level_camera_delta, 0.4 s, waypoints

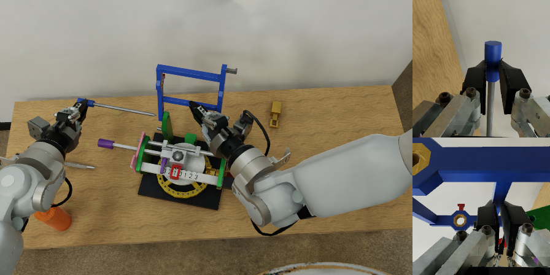R -31 790 434, -57 20 80, -5 96 -27, 10. L -290 840 464, 17 46 87, 10 -89 45, 16. Camera 1214, 0 91 41, 100 0 0

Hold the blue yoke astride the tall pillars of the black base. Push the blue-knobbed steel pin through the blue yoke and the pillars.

R500511497499500500490 L500500500500500500484
